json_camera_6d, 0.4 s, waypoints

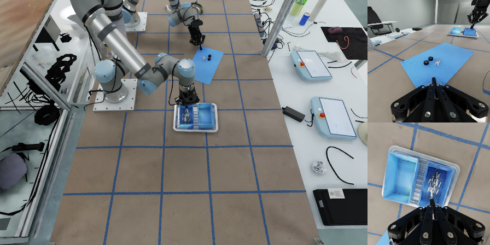R 15 -96 1100, 1 48 88, -97 23 -12, 2. L 127 -547 1410, 36 92 13, -90 38 -21, 0. Camera 993, 0 -48 -88
{"right": {"position": [0.015, -0.096, 1.100], "rotation": [0.259, 0.847, -0.465, -0.966, 0.229, -0.120], "gripper": 0.002}, "left": {"position": [0.127, -0.547, 1.410], "rotation": [0.241, 0.043, -0.970, -0.901, 0.382, -0.207], "gripper": 0.000}}

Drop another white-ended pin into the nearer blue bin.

{"right": {"position": [0.015, -0.088, 1.114], "rotation": [0.256, 0.848, -0.464, -0.967, 0.225, -0.122], "gripper": 0.018}, "left": {"position": [0.127, -0.546, 1.412], "rotation": [0.247, 0.046, -0.968, -0.901, 0.380, -0.212], "gripper": 0.000}}
